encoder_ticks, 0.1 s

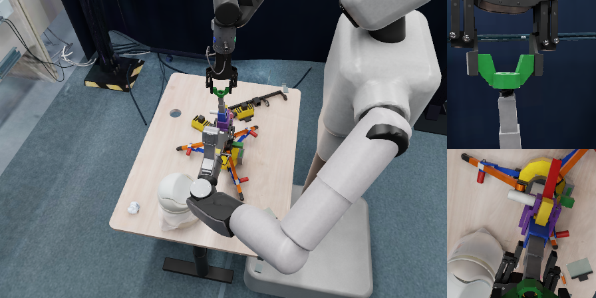R joints 132 23 -131 -105 -117 -37 -50, 369 -58 386, 4 10 -99, -97 -25 -6, 47. L joints -38 40 79 -75 -56 -32 -51, 357 -28 265, -1 -100 0, -100 1 -1, 40. Camera 214 696 1121, 11 -59 -80, -98 -19 0
3552,2307,556,851,716,1625,1477,47,1611,2502,2950,1198,1409,1678,1466,40

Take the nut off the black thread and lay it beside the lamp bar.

3581,2293,524,843,443,2001,1329,36,1611,2502,2950,1198,1409,1678,1466,40
